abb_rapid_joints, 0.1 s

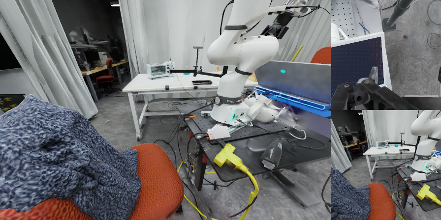R joints -125 -11 -31 -117 14 97 30, 391 242 388, -31 23 -92, 16 97 18, 88. Camera -416 -478 390, 14 87 -48, 98 -19 -5
MoveAbsJ [-125.0,-11.3,-31.3,-117.4,13.9,96.7,29.5], vmax, fine, tool0;
g_MoveTo 88.0;

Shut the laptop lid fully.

MoveAbsJ [-134.5,-32.5,-24.0,-131.9,1.5,96.5,23.6], vmax, fine, tool0;
